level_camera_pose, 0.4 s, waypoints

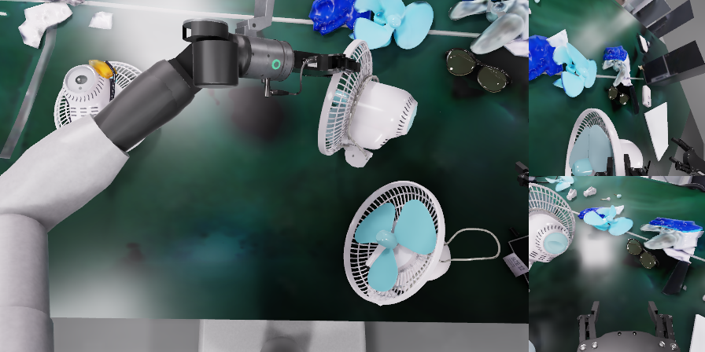R 424 690 218, -29 57 77, 93 -1 36, 70. L 114 654 371, 79 57 21, 61 -73 -30, 16. Camera 851, -4 96 28, 100 4 0
R606672305471557577593499536070 L529663343579557521561427470016

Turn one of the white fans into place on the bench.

L518666347590541517544413478000
